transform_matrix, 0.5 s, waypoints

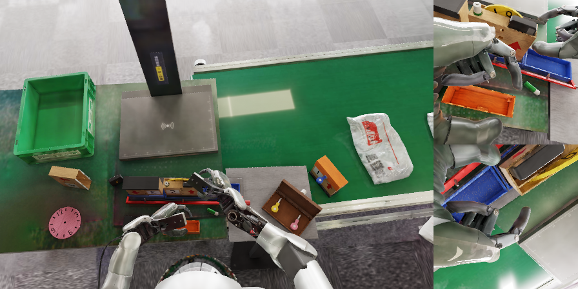R 466 25 128, 2 71 -71, 100 -3 1, 62, tips 22 104 123, 22 176 123, 2 108 56, -15 114 66, -36 110 60. L 315 77 147, -32 -73 -60, -93 35 7, 37, tips 21 -111 124, 23 -157 127, 2 -109 60, -15 -115 69, -37 -114 64. Camera 73 -34 1300, 43 -1 -90, -3 -100 -1
right matrix: 0.017 1.000 0.025 0.466 0.705 -0.030 0.708 0.025 0.709 0.005 -0.706 0.128; gripper: 0.062; thumb: 0.022 0.104 0.123; index: 0.022 0.176 0.123; middle: 0.002 0.108 0.056; ring: -0.015 0.114 0.066; little: -0.036 0.110 0.060
left matrix: -0.160 -0.935 -0.317 0.315 -0.586 0.348 -0.731 0.077 0.794 0.068 -0.604 0.147; gripper: 0.037; thumb: 0.021 -0.111 0.124; index: 0.023 -0.157 0.127; middle: 0.002 -0.109 0.060; ring: -0.015 -0.115 0.069; little: -0.037 -0.114 0.064

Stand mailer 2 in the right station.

right matrix: 0.025 0.999 0.022 0.468 0.713 -0.033 0.700 0.043 0.701 -0.002 -0.713 0.091; gripper: 0.066; index: 0.022 0.175 0.123
left matrix: -0.161 -0.935 -0.316 0.315 -0.587 0.348 -0.731 0.077 0.794 0.068 -0.604 0.146
